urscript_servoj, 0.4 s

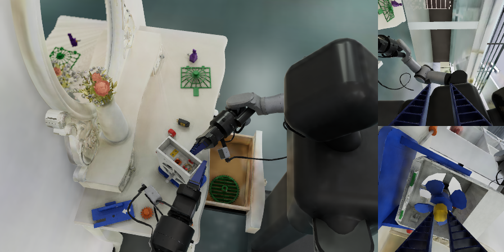R joints 2 -24 8 -76 46 -60 -152, 344 -111 98, 53 84 -3, -38 27 88, 24. L joints -80 77 -92 -101 16 -64 -57, 287 28 375, -22 -98 0, 0 0 100, 36. Camera 280 334 1124, 7 -49 -87, -99 -14 0
servoj([0.0384, -0.4160, 0.1468, -1.3288, 0.8084, -1.0407, -2.6499]) # right
rq_move(197) # right
servoj([-1.3969, 1.3465, -1.6018, -1.7683, 0.2750, -1.1180, -0.9914]) # left
rq_move(166) # left

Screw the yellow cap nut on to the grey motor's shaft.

servoj([0.0344, -0.4162, 0.1436, -1.3176, 0.8080, -1.0507, -2.6552]) # right
rq_move(163) # right
